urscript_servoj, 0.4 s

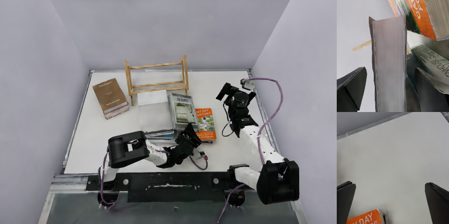R joints 7 65 39 12 20 16, 379 -311 228, 95 -24 -22, -28 -94 -19, 86. L joints -76 116 48 45 -41 91, 249 -93 98, 82 -50 -29, -8 39 -92, 64. Camera -171 8 956, 52 0 -85, -1 -100 0
servoj([0.1203, 1.1274, 0.6869, 0.2007, 0.3464, 0.2845]) # right
rq_move(0) # right
servoj([-1.3192, 2.0169, 0.8415, 0.7837, -0.7238, 1.5904]) # left
rq_move(66) # left

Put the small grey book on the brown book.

servoj([-1.3092, 2.0231, 0.8318, 0.8269, -0.6829, 1.6013]) # left
rq_move(65) # left
